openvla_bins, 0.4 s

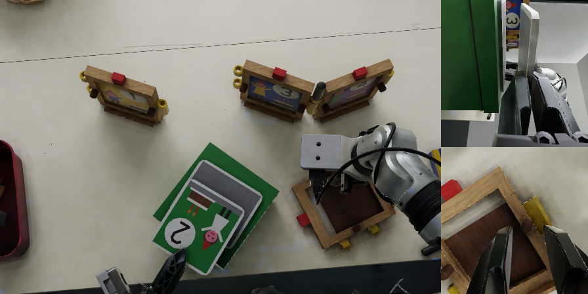R 176 38 926, -30 21 93, 8 -97 24, 26. L -55 155 837, 51 -83 23, 0 -27 -96, 4. Camera 946, 0 -28 -96

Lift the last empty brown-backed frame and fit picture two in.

126 129 135 128 128 128 81 128 128 128 128 128 128 0
